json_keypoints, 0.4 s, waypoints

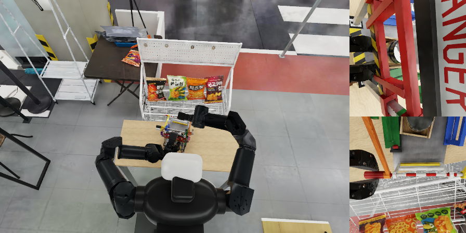R 592 -125 158, 44 -3 -90, 87 -21 44, 18. L 457 3 96, 65 -25 -71, -34 -94 1, 17. Camera -125 42 1408, 52 -1 -85, 2 -100 3
{"right": {"points": [539.6, -120.8, 265.3, 575.9, -120.9, 149.4, 609.0, -128.7, 165.9]}, "left": {"points": [378.3, 33.2, 182.0, 450.5, -14.3, 96.8, 463.3, 20.5, 96.2]}}

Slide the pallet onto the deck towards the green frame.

{"right": {"points": [539.6, -120.7, 265.3, 583.7, -122.7, 153.3, 601.2, -126.9, 162.0]}, "left": {"points": [345.8, 45.6, 217.8, 418.1, -1.8, 132.7, 430.7, 32.3, 132.1]}}
